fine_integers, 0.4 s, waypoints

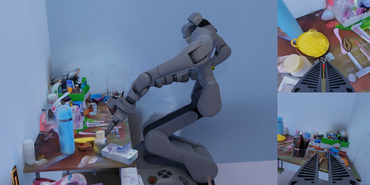R 320 -207 143, 98 11 -13, 14 -98 17, 29. L 568 342 53, 54 -11 -83, -38 -91 -14, 8. Camera 556 1842 838, -10 -93 -34, -99 11 0
31972,-20683,14292,23116,3382,20392,2899,56782,34222,5284,-29203,6514,-9024,756

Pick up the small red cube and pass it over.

35369,-20566,13471,22903,3114,20731,2988,56872,30987,8561,-29409,8124,-8835,0
